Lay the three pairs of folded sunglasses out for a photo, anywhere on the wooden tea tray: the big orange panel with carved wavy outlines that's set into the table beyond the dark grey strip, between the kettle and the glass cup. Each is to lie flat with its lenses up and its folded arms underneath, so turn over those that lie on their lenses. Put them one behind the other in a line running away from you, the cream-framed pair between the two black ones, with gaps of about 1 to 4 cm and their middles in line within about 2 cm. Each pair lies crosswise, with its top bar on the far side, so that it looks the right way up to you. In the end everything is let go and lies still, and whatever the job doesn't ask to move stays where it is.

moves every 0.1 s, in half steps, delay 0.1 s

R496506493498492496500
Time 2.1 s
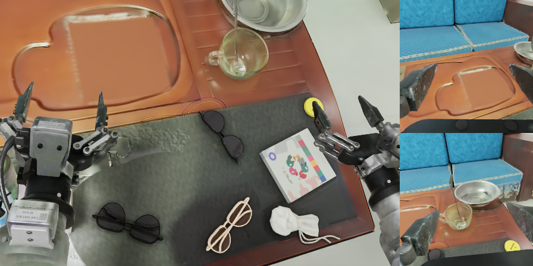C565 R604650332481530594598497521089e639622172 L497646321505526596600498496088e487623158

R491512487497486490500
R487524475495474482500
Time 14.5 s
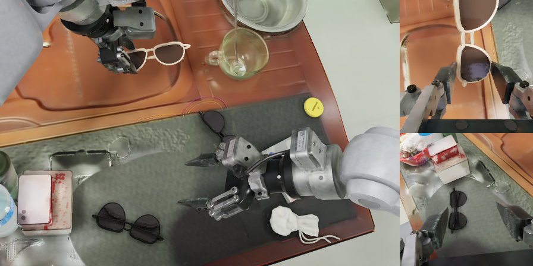C565 R541675294435576507521509597066e676604260 L522680351543590512512507401042e451609262

R466600457500506439505e314394749 L464574564497498551490e570470587
R480608461501504434505e286420707 L463566558499498546490
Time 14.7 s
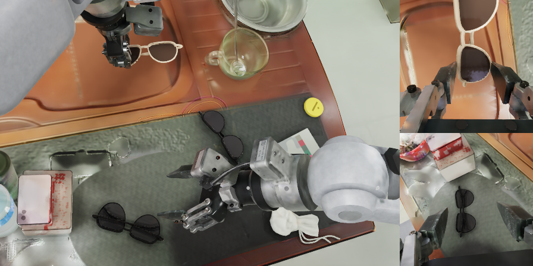C565 R535680289444582506525510596069e666598278 L519688357526596511511509401042e458606271

R490602472505502436500e281448651 L469558548498498539490
R488568486506498456500e334470584 L471542535500498530490
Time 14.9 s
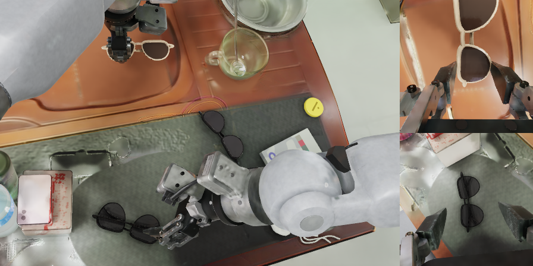C565 R533690284462592506530506595071e648592295 L516694363511599511509510401042e465605277

R481536494504498478500 L479526525499498521490
R492516502502502490500 L482512514498498510490
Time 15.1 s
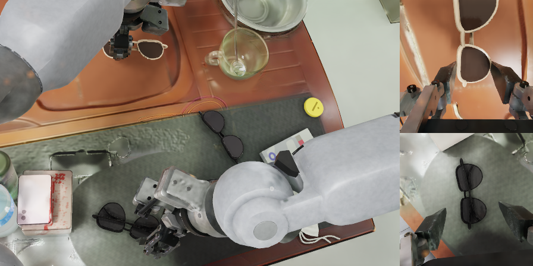C565 R532696283475596507530501595072e633590303 L515698366502599511509511401042e471604281

R496506500e483492507 L492502506
Re494488505 L492500502
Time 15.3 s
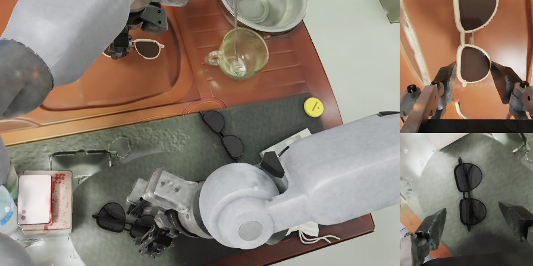C565 R531697283477597508530499595072e629590304 L514699367499599510509510401042e473603283

L496500500
L496500502
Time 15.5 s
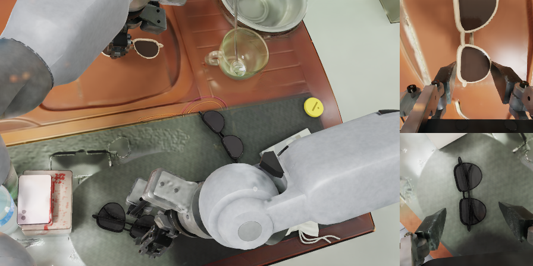C565 R531697283478597508530499595072e628589304 L514699367499599510509510401042e473603283

L496500502
hold
